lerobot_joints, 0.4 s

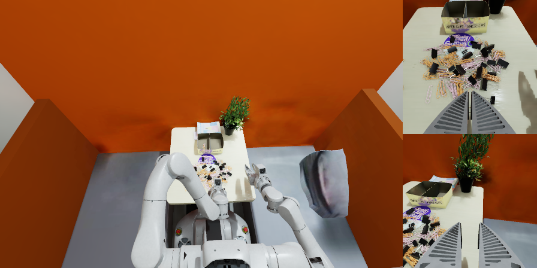R joints -89 -38 9 -144 65 -57 -35, 534 -229 128, 84 11 -53, 14 -99 1, 35. L joints -41 -3 138 -136 -163 -59 57, 432 -19 56, 61 0 -79, 0 -100 0, 4. Camera -81 60 1238, 62 0 -79, -2 -100 -1
{"right_j1.pos": -88.5, "right_j2.pos": -38.1, "right_j3.pos": 9.0, "right_j4.pos": -144.1, "right_j5.pos": 65.4, "right_j6.pos": -56.9, "right_j7.pos": -35.3, "right_grip.pos": 29, "left_j1.pos": -41.0, "left_j2.pos": -3.2, "left_j3.pos": 137.5, "left_j4.pos": -135.6, "left_j5.pos": -162.6, "left_j6.pos": -58.6, "left_j7.pos": 56.9, "left_grip.pos": 4}

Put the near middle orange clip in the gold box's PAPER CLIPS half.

{"right_j1.pos": -88.5, "right_j2.pos": -38.1, "right_j3.pos": 9.0, "right_j4.pos": -144.1, "right_j5.pos": 65.4, "right_j6.pos": -56.9, "right_j7.pos": -35.3, "right_grip.pos": 30, "left_j1.pos": -48.3, "left_j2.pos": 5.7, "left_j3.pos": 137.9, "left_j4.pos": -132.0, "left_j5.pos": -163.1, "left_j6.pos": -44.2, "left_j7.pos": 52.8, "left_grip.pos": 1}
